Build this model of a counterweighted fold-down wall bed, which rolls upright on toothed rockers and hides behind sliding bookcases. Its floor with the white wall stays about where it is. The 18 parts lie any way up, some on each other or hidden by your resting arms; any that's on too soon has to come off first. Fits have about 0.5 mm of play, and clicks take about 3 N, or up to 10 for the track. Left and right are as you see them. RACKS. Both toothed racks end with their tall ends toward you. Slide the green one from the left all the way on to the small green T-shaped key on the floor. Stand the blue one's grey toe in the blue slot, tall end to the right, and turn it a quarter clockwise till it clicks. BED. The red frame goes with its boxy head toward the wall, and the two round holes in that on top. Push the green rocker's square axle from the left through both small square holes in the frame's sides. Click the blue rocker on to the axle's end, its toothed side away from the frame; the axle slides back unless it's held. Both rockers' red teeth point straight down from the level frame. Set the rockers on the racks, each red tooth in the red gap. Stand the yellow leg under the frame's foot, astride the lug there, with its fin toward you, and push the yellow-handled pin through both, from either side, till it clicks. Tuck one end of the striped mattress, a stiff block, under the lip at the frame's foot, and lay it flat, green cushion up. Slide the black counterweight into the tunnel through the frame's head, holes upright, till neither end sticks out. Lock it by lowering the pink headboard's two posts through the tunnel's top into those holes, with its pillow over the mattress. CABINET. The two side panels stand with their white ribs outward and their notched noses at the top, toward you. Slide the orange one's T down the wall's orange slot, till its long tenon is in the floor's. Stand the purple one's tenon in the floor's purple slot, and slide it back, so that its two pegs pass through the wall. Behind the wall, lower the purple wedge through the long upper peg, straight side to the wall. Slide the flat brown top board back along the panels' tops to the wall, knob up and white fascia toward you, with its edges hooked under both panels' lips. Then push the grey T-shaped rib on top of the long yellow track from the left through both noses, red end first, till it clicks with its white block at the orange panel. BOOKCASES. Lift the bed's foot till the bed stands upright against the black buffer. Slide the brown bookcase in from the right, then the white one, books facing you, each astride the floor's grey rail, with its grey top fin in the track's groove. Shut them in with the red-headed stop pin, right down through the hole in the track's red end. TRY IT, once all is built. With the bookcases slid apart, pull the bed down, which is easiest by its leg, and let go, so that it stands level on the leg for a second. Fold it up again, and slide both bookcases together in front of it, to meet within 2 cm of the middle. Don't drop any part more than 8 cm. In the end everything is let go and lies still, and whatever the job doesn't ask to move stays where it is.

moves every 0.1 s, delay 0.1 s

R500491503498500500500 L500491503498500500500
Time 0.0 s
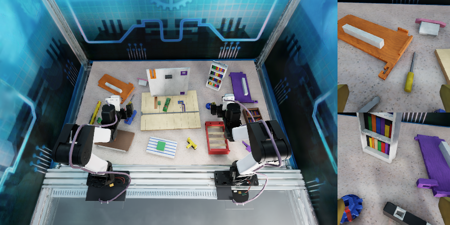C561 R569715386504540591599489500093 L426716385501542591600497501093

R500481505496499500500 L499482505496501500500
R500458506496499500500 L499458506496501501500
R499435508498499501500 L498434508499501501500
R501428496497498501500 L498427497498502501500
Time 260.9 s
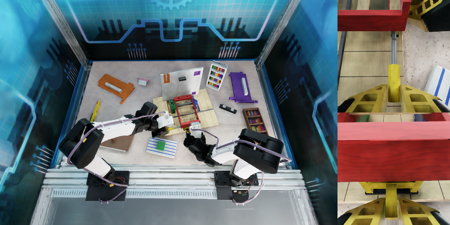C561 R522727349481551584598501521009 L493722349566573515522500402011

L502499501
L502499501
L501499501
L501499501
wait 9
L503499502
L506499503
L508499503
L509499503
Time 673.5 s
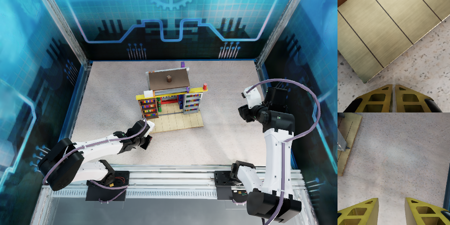C561 R578675351489577563593486533023 L464732342525586544586501449000

R480498462488491511500
R482500473492493508500
R486500481494494506500
R488499485496495505500
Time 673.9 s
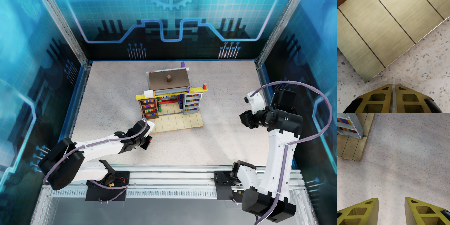C561 R576674344481581555593496537023 L463732342524586544586501450000

R489498487497495504500
R490497488497496504500
R492498490498497503500
R494499492498498502500
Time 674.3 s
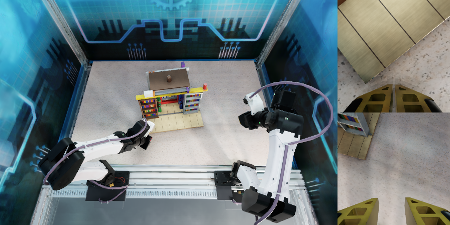C561 R574673342478581554592499540023 L463732342524586544587501450000

R496501494
R498500497
hold
hold
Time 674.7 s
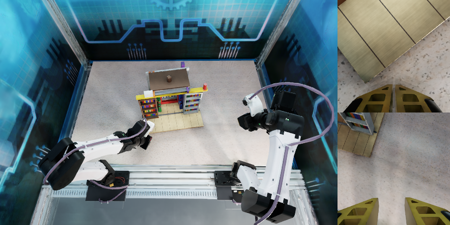C561 R572673340476582552591501541023 L463732342524586544587501450000

hold
hold
L500501504500501500500
L500502507500502499500
L499502509
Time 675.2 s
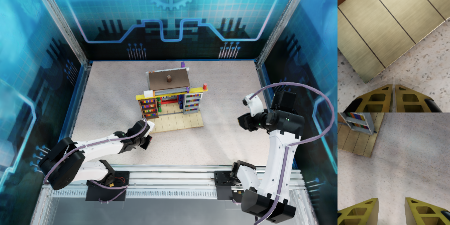C561 R572673340476582552591501541023 L463733343524586544587501451000

L500500509
L501499507500504499500
L503498506499504499500
L503497505499504498500
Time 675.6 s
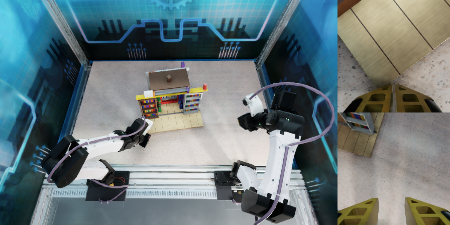C561 R572673340476582552591501541023 L461734345522586545588502452000

L502497507500503498500
L501497509500503499500
L500497510
L499497512
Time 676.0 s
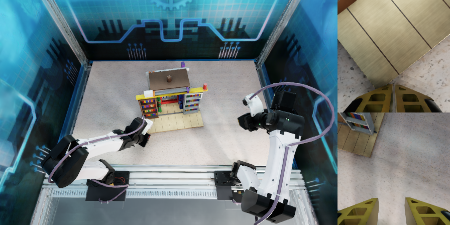C561 R572673340476582552591501541023 L461734345525587543587500450000

L497497514
L496497516
L494497517502499501500
L494497516503498502500
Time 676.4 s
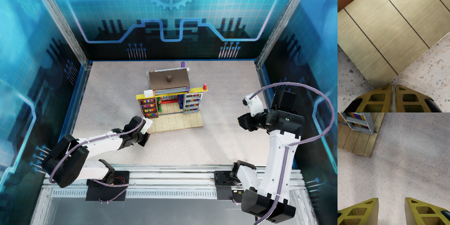C561 R572673340476582552591501541023 L461734346528587541586497448000

L494497515503498502500
L494497514504498503500
L494497514504498503500
L494497514504498503500
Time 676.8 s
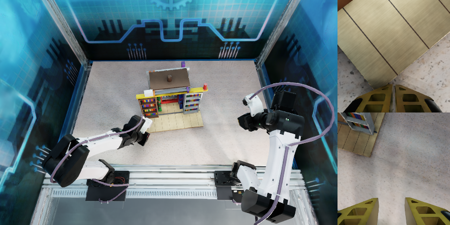C561 R572673340476582552591501541023 L461734346529587540585496448000

L494497514504498503500
L494497514504498503500
L494497514504497503500
L494497514504497503500
L494497514504497503500
L494497514504497503500
L494497514504497503500
L494497514504497503500
L494497515504498503500
L493497516504498503500
L492496518504498503500
L491496519504498503500
L490496520504498504500
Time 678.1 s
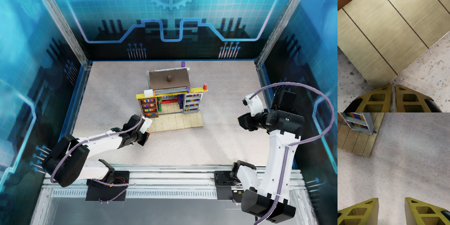C561 R573673340476582552591501541023 L461734346530587539585495447000

L490496520505497504500
L489496520505497504500
L488495521505496504500
L489496520505496505500
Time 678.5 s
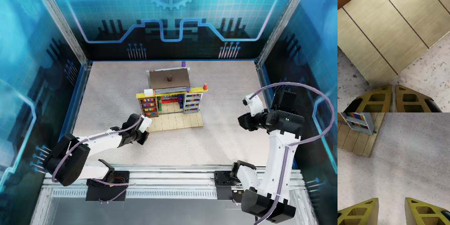C561 R573673340476582552591501541023 L461734347530587538584494446000

L489496519505496505500
L490496518506496505500
L490496518506496505500
L490496518506496505500
L490496518505496505500
L490496518505496505500
L490496518506496505500
L490496518506496505500
L490496518506496505500
L490496518506496505500
L490496518506496505500
L490496518506496505500
L500500500500500500500
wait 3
L497498493499499501500
L496495485498499502500
L492488481499498502500
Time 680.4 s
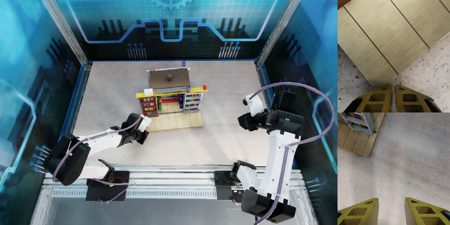C561 R573673340476582552591501541023 L460734348530587538585494447000

L491482479500498502500
L505476492504499503515
L520474504506500506515
L542474516509500507524
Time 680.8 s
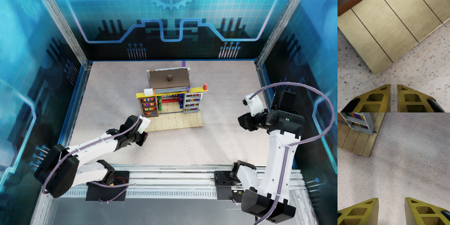C561 R573673340476582552591501541023 L461728344529586542585497448008

L558469528513498506514
L561468534518494503507
L558467537523491500500
L543463542527486497500
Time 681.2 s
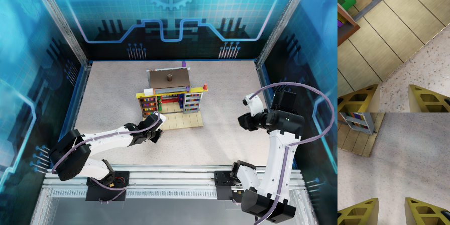C561 R573673340476582552591501541023 L479722350525583550583508445027

L532459546528484494500
L521457545528482492500
L518456543527482492500
L517458535525484491500
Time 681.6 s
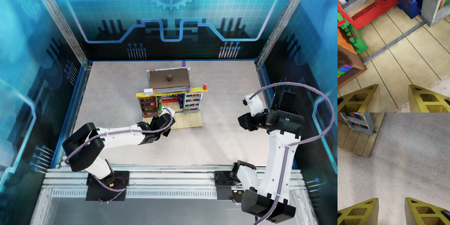C561 R573673340476582552591501541023 L488715361518568571589518459027

L516459531523485491500
L513460526521485490500
L513460524520485490500
L512460522520485490500
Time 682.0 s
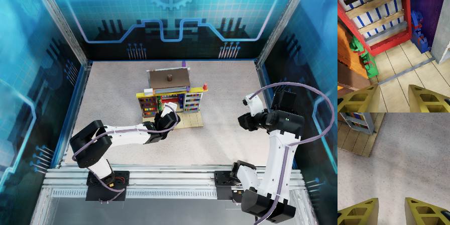C561 R573673340476582552591501541023 L491708368511553584595519475027

L511461519520485490500
L509462517520484489500
L508462515520484488500
L507464512519484488500
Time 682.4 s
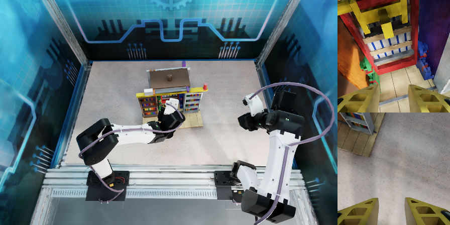C561 R573673340476582552591501541023 L493701373503537593598516491027

L505465510518484488500
L506469507515486489500
L506473505513488490500
L505479503509492492500
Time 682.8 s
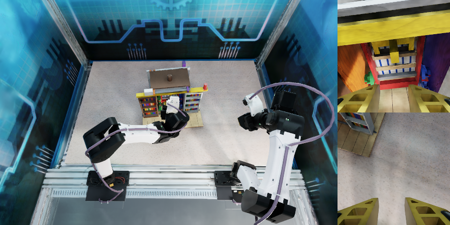C561 R573673340476582552591501541023 L495695376493524597600508505027

L504485502506495495500
L504488501504497497500
L505490501503498498500
L505491501503499498500
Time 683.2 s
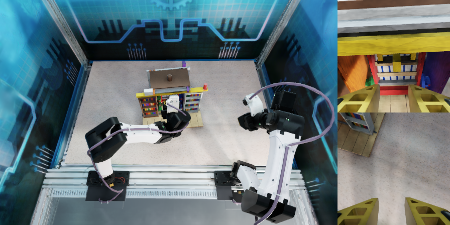C561 R573673340476582552591501541023 L494692376489519598599504510027

L506492501502499498500
L505493500
L504495500
hold
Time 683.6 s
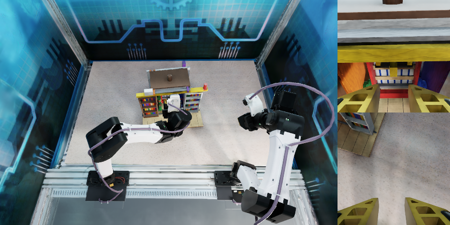C561 R573673340476582552591501541023 L496690376489517598599501511027

L499502500
L499503500
L499502500
L499502500
L499502500
L499502500
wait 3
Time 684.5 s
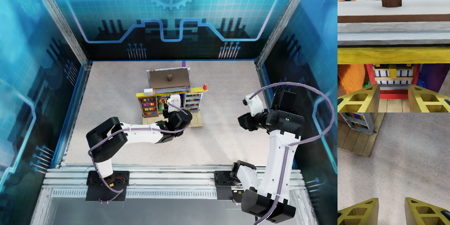C561 R573673340476582552591501541023 L496690376489517598599501511027

hold
hold
hold
hold
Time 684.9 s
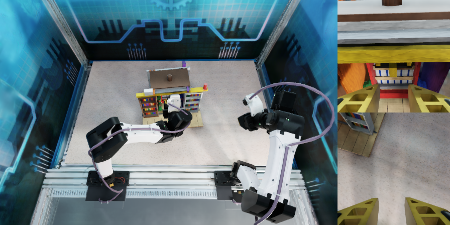C561 R573673340476582552591501541023 L496690376489517598599501511027

L499503507496501499500
L499506514491502499500
L500506519488503498500
L499506522487503498500
L500509516488503499500
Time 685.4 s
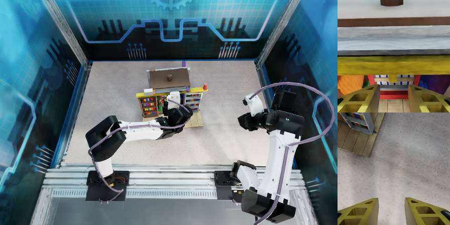C561 R573673340476582552591501541023 L495690380488523597599501512027

L501510512491503499500
L502510509493503500500
L502508510495503500500
L502504510496502499500
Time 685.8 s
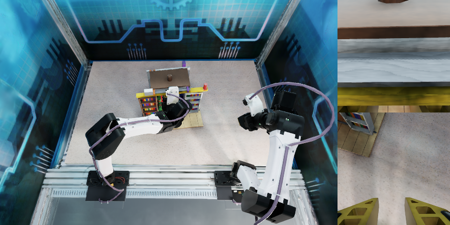C561 R573673340476582552591501541023 L494692384489530595599502511027

L502501511498502498500
L501501511
L501501511499501499500
L502500509
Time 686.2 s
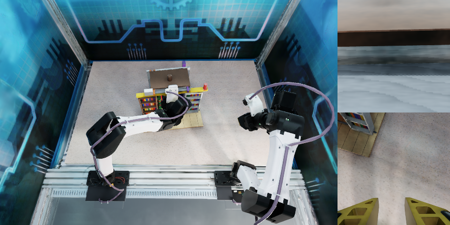C561 R573673340476582552591501541023 L494693386488532594599502512027

L504498506
L504497504
L503498504
L503498504
L503498504
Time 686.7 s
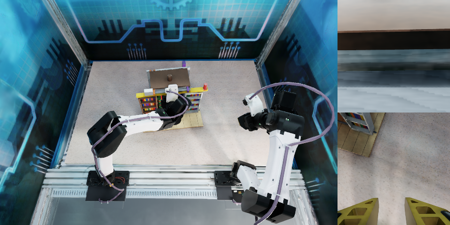C561 R573673340476582552591501541023 L494693387488533594599502512027

L503497504
L503497503
L503497502
L502497502
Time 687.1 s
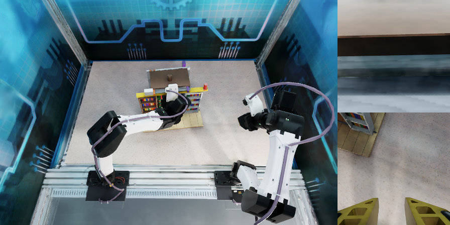C561 R573673340476582552591501541023 L494693387489533594599502511027

L501497501
L501497501
L501497501
L501497501
L501497501
L501497501
L500497501
L500497501
L500497501
L500497501
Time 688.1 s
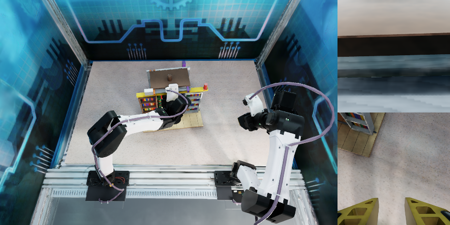C561 R573673340476582552591501541023 L494693388490533594599502510027

L500497501
L500498501
L500498501
L500498501
L500498500
L501497500502500499500
L501496499503500499500
L501496498503500499500
L500497497503500500500
L500497497503500500500
L500497497503500500500
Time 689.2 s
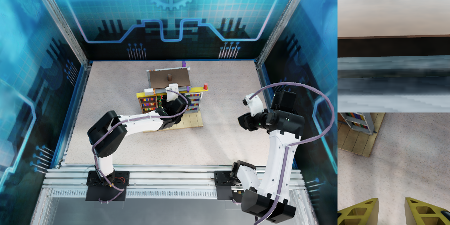C561 R573673340476582552591501541023 L495693388490533594599501510027

L500497497
L500497497
L499497497
L498498497
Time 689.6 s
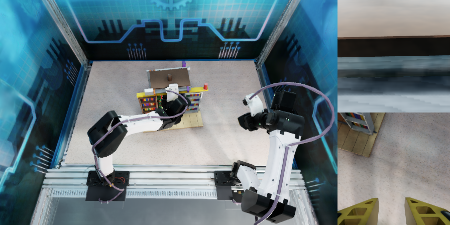C561 R573673340476582552591501541023 L495693388491532594600500510027

L497498498
L497498498
L497499498
L498499498
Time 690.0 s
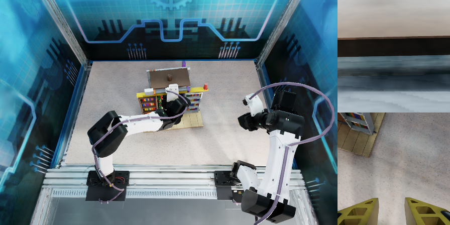C561 R573673340476582552591501541023 L495693388491531595600500510027

L498499498
L498499498
L498499499
L498499499
L498500499
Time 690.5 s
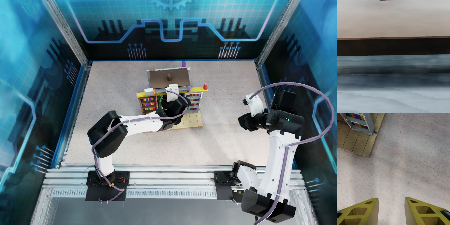C561 R573673340476582552591501541023 L495693388490530595599501510027

hold
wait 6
L499500499500500500495
L499500499500500500495
L500500500500500500495
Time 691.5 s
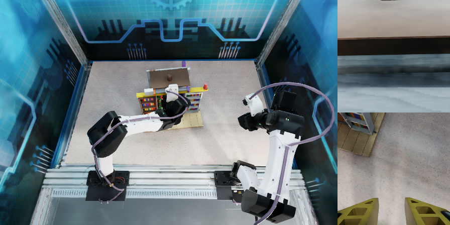C561 R573673340476582552591501541023 L494693388489530595599501511024

L501500500500500500495
L501501500500500500495
L502501500500501499495
L503501500499501499495
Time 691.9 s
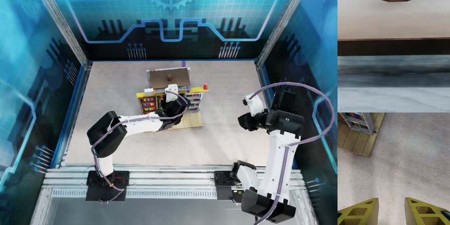C561 R573673340476582552591501541023 L494692387488530595599501512017

L503501500499501499495
L503501500500501500495
L502501501499501500495
L502501501499501500495
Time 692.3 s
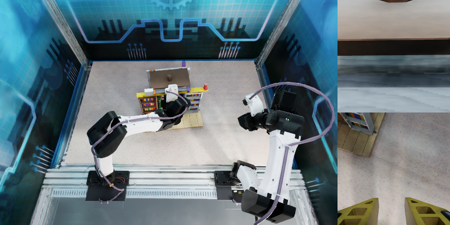C561 R573673340476582552591501541023 L494692387489530595599501512011

L501501501499501500495
L501501501500501500495
L502501501500501500495
L502501501500501500509
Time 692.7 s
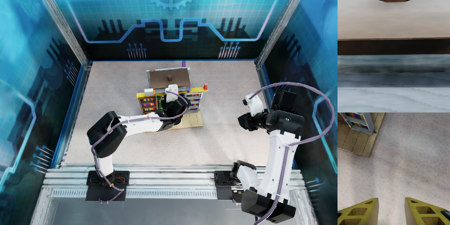C561 R573673340476582552591501541023 L494692387489530595599501511010

hold
hold
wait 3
L501501498
L501501496501500500500
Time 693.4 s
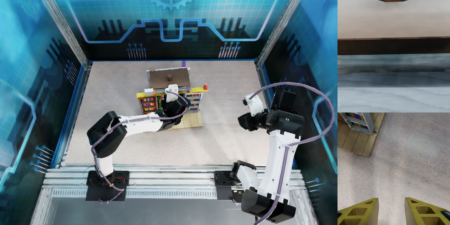C561 R573673340476582552591501541023 L494692387489530595599501511010

L501502493
L500503491
L500504488502498500500
L499506484
L500508478
L500509474
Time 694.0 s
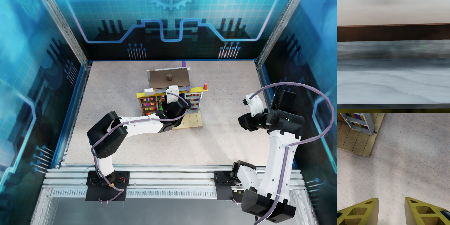C561 R573673340476582552591501541023 L495693385489529595599502511010

L500511472
L499513472
L498514473
L497515473500498501500
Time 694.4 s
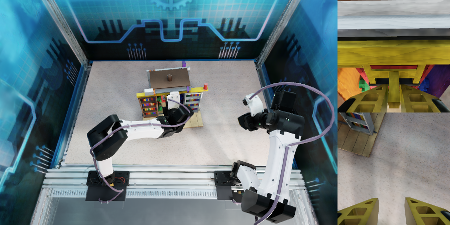C561 R573673340476582552591501541023 L496694379489527596599500511010

L497517473
L497519472
L496520474
L496521475
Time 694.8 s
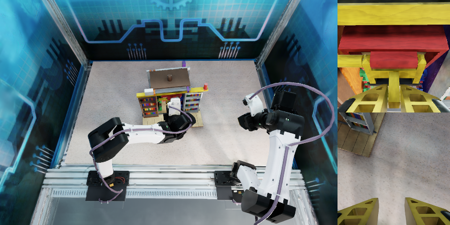C561 R573673340476582552591501541023 L497697372489527596599500511010

L496517481
L496517483
L496517484501498501500
L496519483
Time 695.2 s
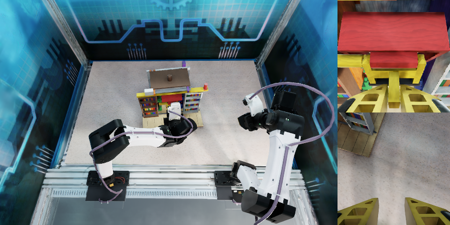C561 R573673340476582552591501541023 L497700368490528596599499511010

L496518484
L497517487501498503500
L497517488501498504500
L498519487501499504500
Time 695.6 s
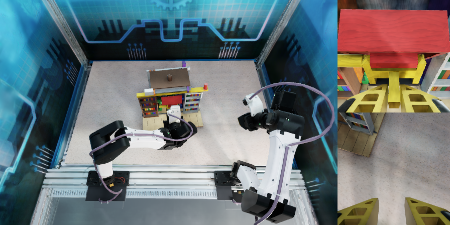C561 R573673340476582552591501541023 L497702366491528596599498510010

L498520486501499505500
L497519488501499505500
L497516490501498505500
L497515492501499504500
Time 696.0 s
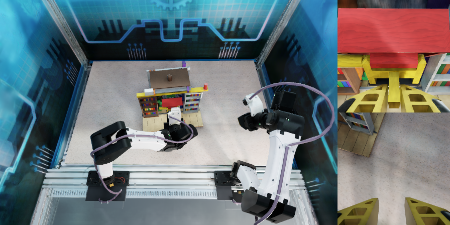C561 R573673340476582552591501541023 L498703364491528596599498510010

L497514492501499504500
L497514492501499505500
L497514493501498504500
L497512494501498504500
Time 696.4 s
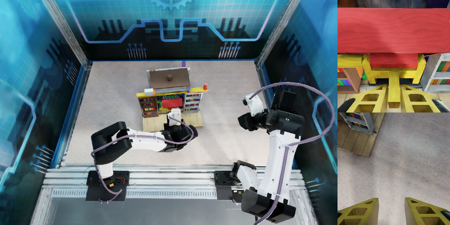C561 R573673340476582552591501541023 L498704363491527596599499510010

L496509497500499503500
L496506499499499503500
L496504500
L497503500
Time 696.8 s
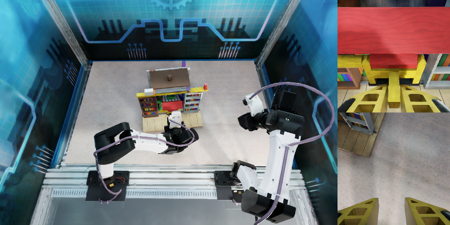C561 R573673340476582552591501541023 L498706362490526596599499511010

L497502501499500503500
L497502501
L497501501
L497501501
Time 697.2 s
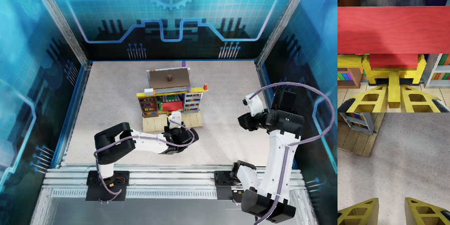C561 R573673340476582552591501541023 L498707362489527596599500511010

L497501501
L498501501
L498501501
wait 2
L499507495499500500500
L500513491498499499500
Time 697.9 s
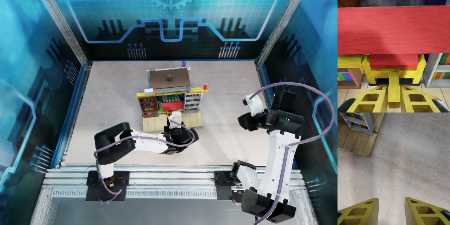C561 R573673340476582552591501541023 L497707362489527596599501511010

L500519488
L500523486497499498500
L500524487498499498500
L500524489498499497500
